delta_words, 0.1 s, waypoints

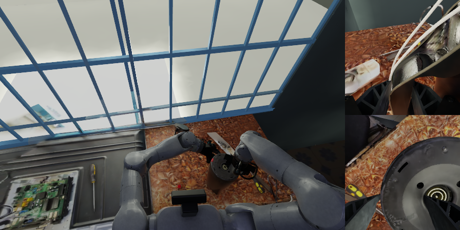R 317 875 364, 1 100 0, -87 1 50, 56. L 296 1005 503, 86 50 -12, -13 0 -99, 23. Camera 1090, 1 77 64, 100 -1 0

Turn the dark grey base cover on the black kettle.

R away 4 ccw 4 tipleft 1 close 41 L right 0 tipaway 0 close 23
